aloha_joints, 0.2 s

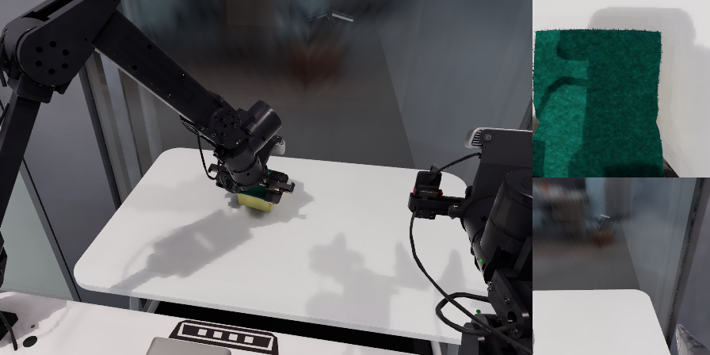R joints 6 1 1 -1 9 -2, 244 -305 201, 100 -7 -7, -7 -100 4, 87. L joints -39 120 74 -13 -15 -20, 394 17 17, 47 -12 -88, -27 -96 -1, 64. Camera -233 -99 492, 82 13 -56, 16 -99 1
[-0.683, 2.099, 1.293, -0.233, -0.269, -0.347, 0.72, 0.107, 0.021, 0.018, -0.016, 0.161, -0.032, 1.00]

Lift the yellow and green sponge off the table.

[-0.689, 2.075, 1.286, -0.235, -0.282, -0.327, 0.26, 0.181, 0.123, 0.061, -0.010, 0.224, 0.021, 1.00]
